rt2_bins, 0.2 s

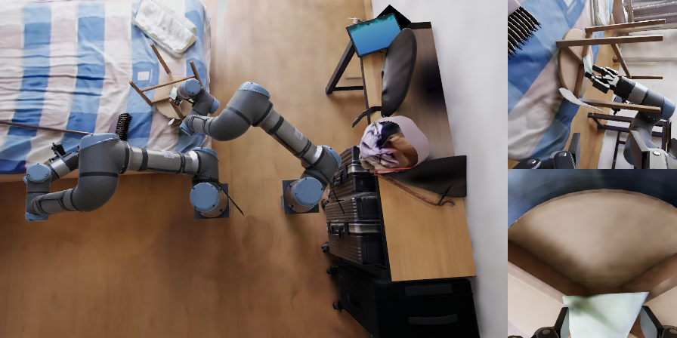R 595 388 402, 25 40 -88, -85 52 0, 68. L 279 701 619, 59 -71 -40, 25 -30 92, 48. Camera -112 16 2006, 17 -1 -99, -5 -100 0

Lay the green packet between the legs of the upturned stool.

0 128 128 128 128 128 128 174 128 128 128 128 128 128 114
